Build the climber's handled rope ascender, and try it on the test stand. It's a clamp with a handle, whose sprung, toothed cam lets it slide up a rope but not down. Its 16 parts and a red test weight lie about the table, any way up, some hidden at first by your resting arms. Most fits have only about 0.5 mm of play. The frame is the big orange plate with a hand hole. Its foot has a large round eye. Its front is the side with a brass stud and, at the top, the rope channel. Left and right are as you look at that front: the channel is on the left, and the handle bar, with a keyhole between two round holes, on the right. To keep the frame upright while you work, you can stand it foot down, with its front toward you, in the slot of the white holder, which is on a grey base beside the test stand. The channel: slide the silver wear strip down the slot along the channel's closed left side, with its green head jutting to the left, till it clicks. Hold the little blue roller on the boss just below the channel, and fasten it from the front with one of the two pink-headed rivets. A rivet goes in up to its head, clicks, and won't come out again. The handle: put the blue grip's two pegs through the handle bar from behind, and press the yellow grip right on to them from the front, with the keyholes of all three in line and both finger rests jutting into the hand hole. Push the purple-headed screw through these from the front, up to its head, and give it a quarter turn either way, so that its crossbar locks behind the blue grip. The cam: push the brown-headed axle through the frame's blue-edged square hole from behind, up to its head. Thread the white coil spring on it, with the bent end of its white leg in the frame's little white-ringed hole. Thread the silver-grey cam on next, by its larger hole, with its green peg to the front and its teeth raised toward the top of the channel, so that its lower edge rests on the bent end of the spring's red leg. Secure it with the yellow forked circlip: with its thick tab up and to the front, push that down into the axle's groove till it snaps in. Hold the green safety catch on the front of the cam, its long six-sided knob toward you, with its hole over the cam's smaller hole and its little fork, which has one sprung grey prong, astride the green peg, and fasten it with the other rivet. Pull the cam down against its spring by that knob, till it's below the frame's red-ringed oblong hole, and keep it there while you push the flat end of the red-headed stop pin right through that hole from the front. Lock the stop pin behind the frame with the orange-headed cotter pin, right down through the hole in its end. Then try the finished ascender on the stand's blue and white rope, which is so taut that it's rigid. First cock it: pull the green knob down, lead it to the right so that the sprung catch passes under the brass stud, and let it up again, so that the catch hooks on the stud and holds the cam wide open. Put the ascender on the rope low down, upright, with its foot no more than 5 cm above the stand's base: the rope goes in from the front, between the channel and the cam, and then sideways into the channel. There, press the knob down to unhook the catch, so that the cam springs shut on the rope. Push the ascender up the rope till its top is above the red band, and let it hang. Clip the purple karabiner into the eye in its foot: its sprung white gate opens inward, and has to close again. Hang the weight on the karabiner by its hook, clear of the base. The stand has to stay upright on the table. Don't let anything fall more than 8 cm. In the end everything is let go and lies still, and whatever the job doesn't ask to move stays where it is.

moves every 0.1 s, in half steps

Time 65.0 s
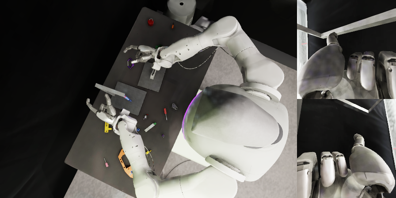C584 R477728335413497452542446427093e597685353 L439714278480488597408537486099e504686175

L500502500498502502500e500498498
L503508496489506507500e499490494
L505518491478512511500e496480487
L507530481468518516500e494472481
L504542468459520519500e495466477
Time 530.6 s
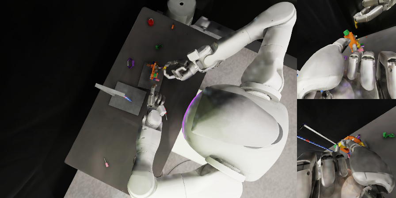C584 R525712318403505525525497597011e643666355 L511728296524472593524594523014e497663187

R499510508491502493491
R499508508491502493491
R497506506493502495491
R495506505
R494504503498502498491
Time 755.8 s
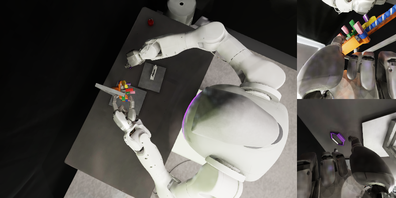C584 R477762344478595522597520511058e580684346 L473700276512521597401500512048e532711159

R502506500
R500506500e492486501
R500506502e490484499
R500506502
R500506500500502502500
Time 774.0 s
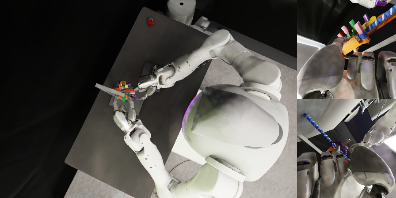C584 R486737281449541424585507447012e596700345 L473700276512521597401500512033e532710158

R500506500
R500506502
R498506502
R498506502500498500491
R498504502
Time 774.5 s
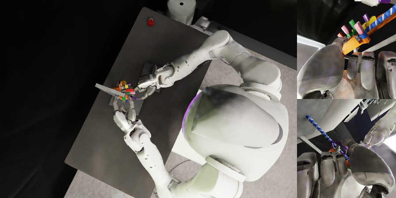C584 R486739281450541424585506448012e596701344 L473700276512521597401500512033e532710158

R498504502
R498506502
R498506502498498500491
R498504500
R496504501
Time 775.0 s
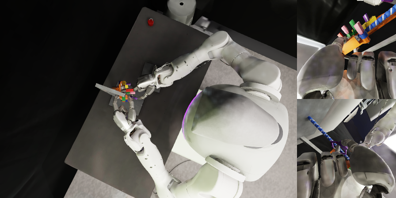C584 R485741282451540423586506449012e595701343 L473700276512521597401500512033e532710158

R496504501
R496504501
R496506501
R498504502
R498504502
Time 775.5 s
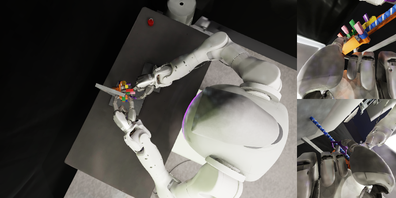C584 R484742282451540423586506449012e594702343 L473700276512521597401500512033e532710158

R496504503
R494502501
R494502501
R496502501
R496502501
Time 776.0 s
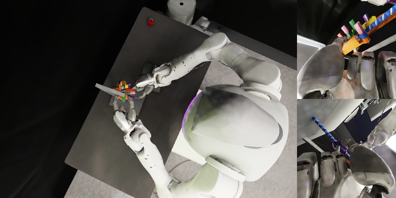C584 R482743283451540423586506449012e594702342 L473700276512521597401500512033e532710158

R494500503
R494500503
R494500501
R496498501
R496498503
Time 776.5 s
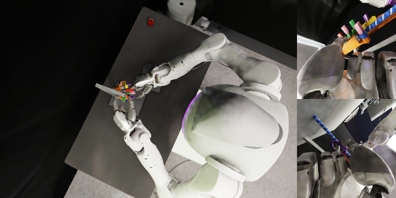C584 R481743284451540423586506449012e593702341 L473700276512521597401500512033e532710158

R494500503
R494500501
R494498501
R494498503
R496498501
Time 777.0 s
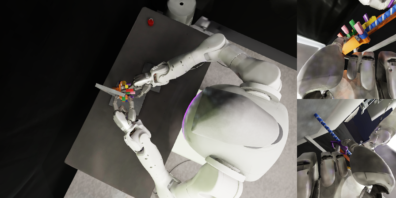C584 R479743284451540423586506449012e592703341 L473700276512521597401500512032e532710158

hold
hold
hold
L500500500
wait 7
R500500498492504499491
R499500494484508498491
R499500494488504498491
R499500496488504498491
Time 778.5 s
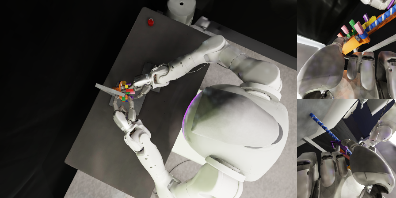C584 R479743283449534421584500445012e592704339 L473700276512521597401500512032e532710158

R499500496484508498491
R501500494488506498491
R501498494488506498491
R499498494484508498491
R499500496488504498491
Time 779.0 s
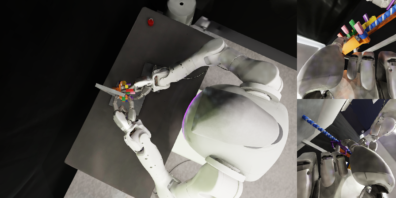C584 R479742282444524421580491441012e593708337 L473700276512521597401500512032e532710158

R499500496488504498491
R499500494484508498491
R501500494490506499491
hold
hold
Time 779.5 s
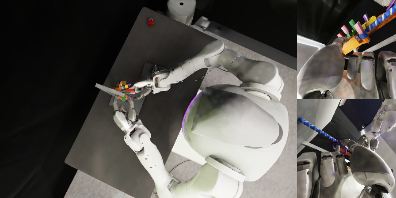C584 R478742281441519421578486438012e594710335 L473700276512521597401500512032e532710158

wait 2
R498502500
R496502499
R496502499498498498491
R496500499
R500500500
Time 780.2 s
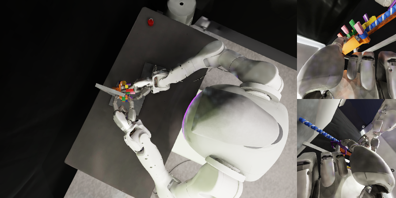C584 R478743281442519421578484439012e593710335 L473700276512521597401500512032e532710158

hold
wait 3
R500500502504494499491
R499500506509486495491
R501500508511486493491
R503500508511488493491
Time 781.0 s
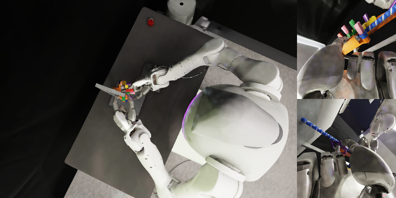C584 R478742282450525417583485446012e592707337 L473700276512521597401500512032e532710158

R501500508509490495491
R499500506
R499502504
hold
hold
R497500504500498498491
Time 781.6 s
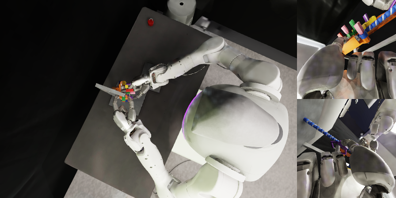C584 R478742282454528416584485448011e591705338 L473700276512521597401500512032e532710158

R495500507502496498491
R495498507502496498491
R497500504
R496500503500494498491
R493500505498490498491
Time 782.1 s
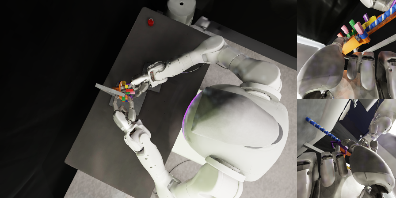C584 R478743284458530414586484452011e590704339 L473700276512521597401500512032e532710158

R493500505498492498491
R500500500500500500491
R500500500500500500491
hold
hold
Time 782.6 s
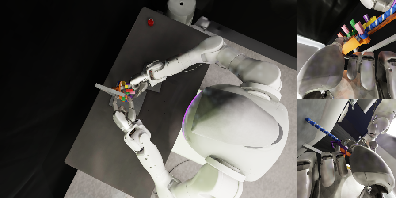C584 R477743284462530412588483456011e589703338 L473700276512521597401500512032e532710158

hold
hold
R500498502500510500491
R501498504498518500491
R503502504498510500491
hold
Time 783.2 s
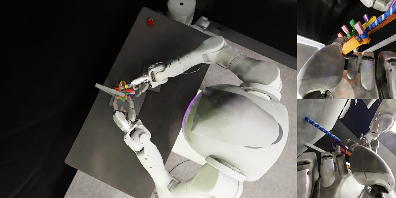C584 R478742284456529415585483450011e590704339 L473700276512521597401500512032e532710158

hold
hold
R497500504500494500491
R495500505498486500491
R496498503498488502491
R496502501502492502491
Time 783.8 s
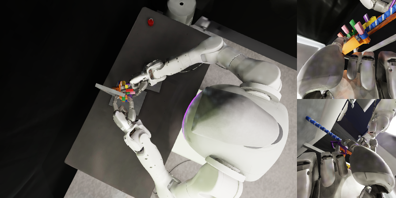C584 R477742285461528412588483456011e589704338 L473700276512521597401500512032e532710158

R496504501506492503491
R500500500500500500491
R500500500500500500491
hold
hold
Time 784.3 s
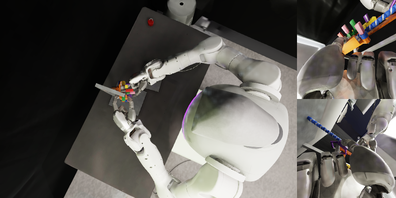C584 R477743285464529411590484459011e587703338 L473700275512521597401500512032e532710158

hold
hold
R502498498491494493491
R504496499480488485491
R502494500483490488491
R500500500500500500491
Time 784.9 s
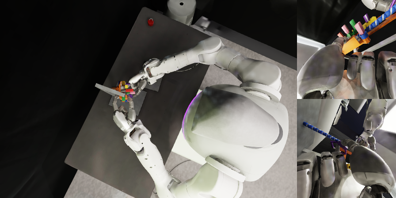C584 R478742285471523407590474466011e586703337 L473700275512521597401500512032e532710158

R500500500500500500491
hold
hold
hold
hold
R500494500498500500491
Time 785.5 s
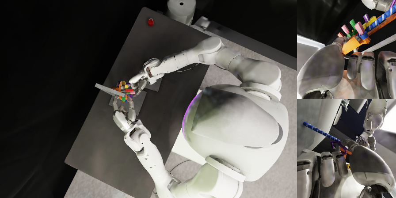C584 R478742285472522407590473466011e586703337 L473700275512521597401500512032e532710158

R500488500496500497491
R500492500
R500496500
R500496500
R498496500
R498496500
R500496500
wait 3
R498498498496502499491
R496500497494504499491
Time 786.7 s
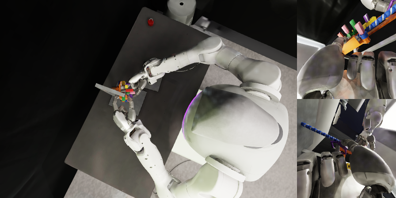C584 R478741284471520406589471466011e587703337 L473700275512521597401500512032e532710158

hold
hold
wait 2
R500500498502506500491
R503500494504512499491
R505500495504512499491
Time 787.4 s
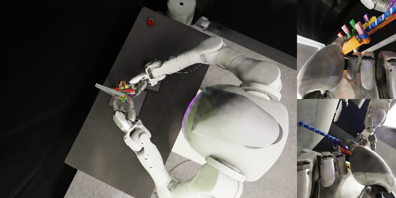C584 R478741283465521408587471461011e588704338 L473700275512521597401500512032e532710158

R504502497502508500491
R502506498506514499491
R501506496510524497491
R501504496508528497491
R501504494506528499491
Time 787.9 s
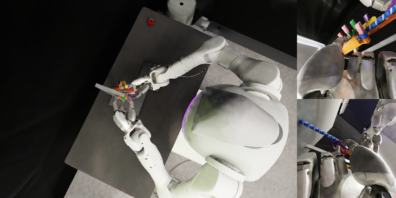C584 R478740282449526418578473443011e592705339 L473700275512521597401500512032e532710158

R500506500506516499491
R499506506504506499491
R499504508
R501504504
R502504502
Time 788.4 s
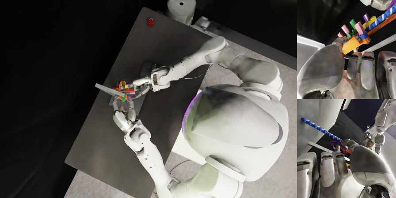C584 R477741283444527422574475438011e593706339 L473700275512521597401500512032e532710158

hold
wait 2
R500506500504502497491
R500508500509502495491
R500504500506502497491
R498504502
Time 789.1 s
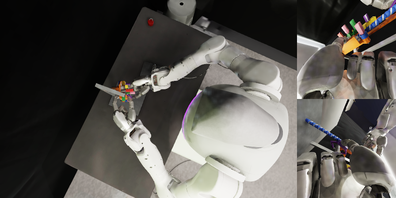C584 R477742283444532423573475436011e593705339 L473700275512521597401500512032e532710158

R496504501502502500491
R494504501504500501491
R494504503502498502491
R496504503502494500491
R496506503502494498491
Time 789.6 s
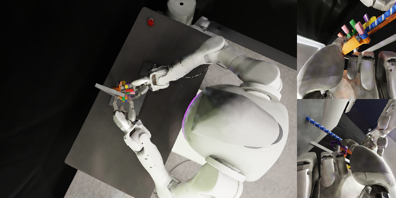C584 R476742284446533423575478438011e592705339 L473700275512521597401500512032e532710158

R496506503502494500491
R500500500500500500491
R500500500500500500491
hold
hold
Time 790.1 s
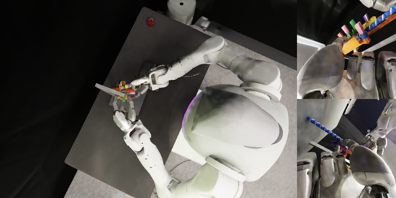C584 R476743284447533422577479440011e591704339 L473700275512521597401500512032e532710158

hold
hold
R498500500500500502491
R494498499497498506491
R494496499
R496498499500496502491
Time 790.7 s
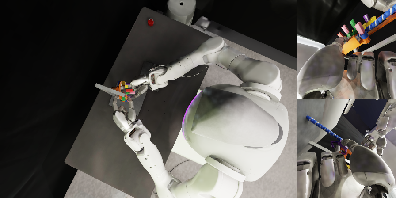C584 R475743284448531421578480441011e590705338 L473700275512521597401500512032e532710158

R500500500500500500491
R500500500500500500491
hold
hold
hold
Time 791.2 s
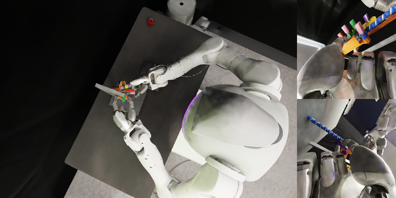C584 R475743284448532420578480441011e590705338 L473700275512521597401500512032e532710158

hold
R498500500500496500491
R496502501500490500491
R496502501500492500491
R496502501502496500491
R496502503504498501491
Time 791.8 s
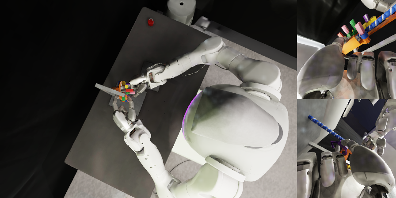C584 R474744284453532418581480445011e588704338 L473700275512521597401500512032e532710158

R496502501
R496504501504498501491
R498506502
R498506502
R498506502504500501491
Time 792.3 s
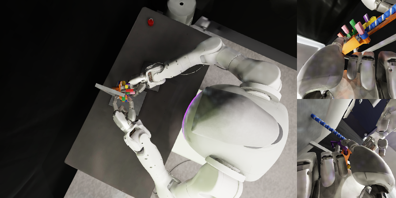C584 R473745285453534418582482446011e587704337 L473700275512521597401500512032e532710158

R496506501
R498502502
hold
hold
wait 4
R500502500500500500514
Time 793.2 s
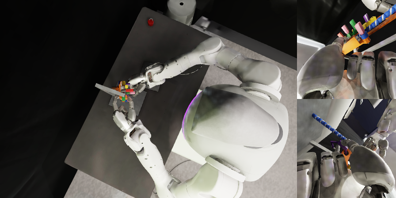C584 R473745285453535419582483445012e587704337 L473700275512521597401500512032e532710158

R500502500500500500512
R500500498500500500509
hold
hold
hold
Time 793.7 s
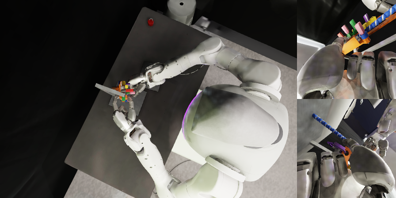C584 R473745285453535419582483445020e587704337 L473700275512521597401500512032e532710158

hold
hold
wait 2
R505496511
R512492520
R510492519
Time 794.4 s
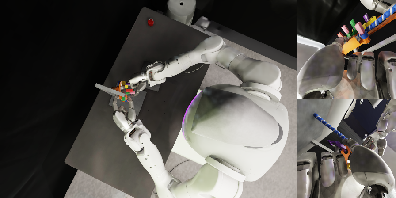C584 R474745287453535419582483445020e589703339 L473700275512521597401500512032e532710158

R515490510
R522486503
R514492504
R512492500
R519490492
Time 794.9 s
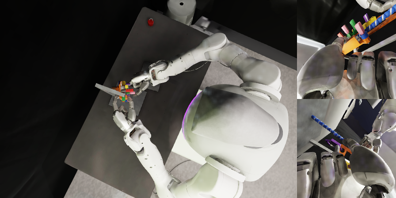C584 R478742288453535419582482445020e592702341 L473700275512521597401500512032e532710158

R517492494
R515494496
R517492496
R515492496
R513494496
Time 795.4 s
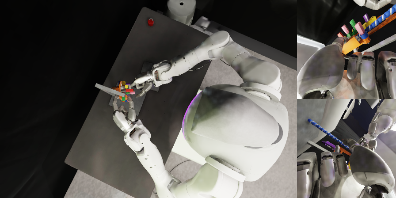C584 R483739286453535419582482445020e596701344 L473700275512521597401500512032e532710158

R513496496
R510496497
R510496497
R510496497
R508496499
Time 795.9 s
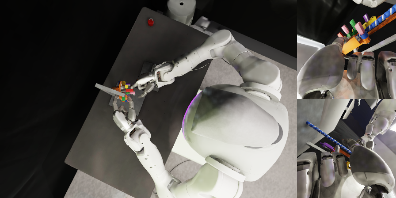C584 R486738284453535419582482445020e598701345 L473700275512521597401500512032e532710158

R506496499
R504498499
R506498499
R506498499
R506498499
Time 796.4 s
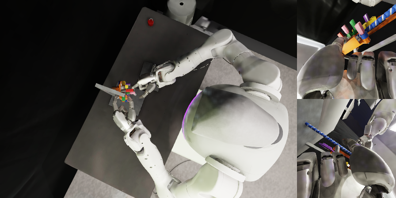C584 R487737284453535419582482445020e599700345 L473700275512521597401500512032e532710158

R506498499
R506498499
R506498499
R506498499
R504498499
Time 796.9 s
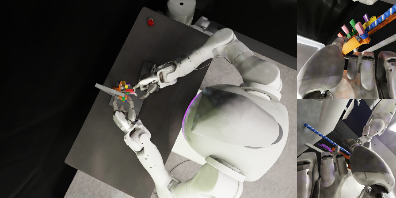C584 R489737283453535419582482445020e600700346 L473700275512521597401500512032e532710158

R504498499
R506498499
R504498501
hold
hold
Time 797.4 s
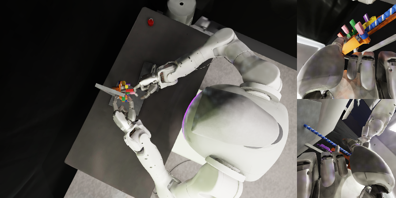C584 R490736283453535419582482445020e601700346 L473700275512521597401500512032e532710158

hold
L502500500500500500521
L502500500500500500521
L500500500500500500517
hold
hold
